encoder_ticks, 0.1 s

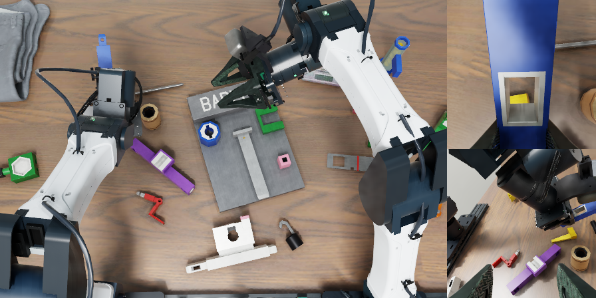R joints 19 123 115 -77 -72 -72, 350 40 266, -28 91 -31, 95 23 -20, 45. L joints -7 91 54 -22 -20 -9, 379 266 107, 51 29 -81, 20 -96 -21, 26. Camera 22 38 925, 33 0 -95, 0 -100 0
2269,3449,3358,1169,1230,1223,45,1965,3088,2662,1795,1825,1948,26

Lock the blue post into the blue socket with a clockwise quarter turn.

2281,3475,3359,1191,1234,1247,44,1882,2993,2570,1861,1729,1899,0
